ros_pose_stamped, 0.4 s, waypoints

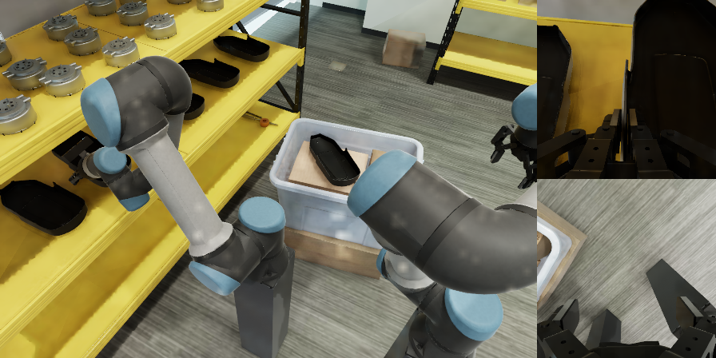R 331 -250 303, -1 1 -100, -68 -73 0, 85. L -39 906 83, 7 79 -61, 100 -2 8, 6. Camera -500 -37 952, 60 32 -73, 47 -88 0
right_pose: {position: {x: 0.3312, y: -0.2499, z: 0.3034}, orientation: {x: -0.930, y: 0.368, z: 0.007, w: 0.004}}
right_gripper: {position: 0.0850}
left_pose: {position: {x: -0.0386, y: 0.9056, z: 0.0828}, orientation: {x: -0.628, y: -0.640, z: -0.341, w: 0.282}}
left_gripper: {position: 0.0059}

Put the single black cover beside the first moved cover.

right_pose: {position: {x: 0.4835, y: -0.2113, z: 0.2913}, orientation: {x: -0.985, y: 0.173, z: 0.008, w: 0.011}}
left_pose: {position: {x: -0.0385, y: 0.9056, z: 0.0828}, orientation: {x: -0.628, y: -0.640, z: -0.341, w: 0.282}}
left_gripper: {position: 0.0002}
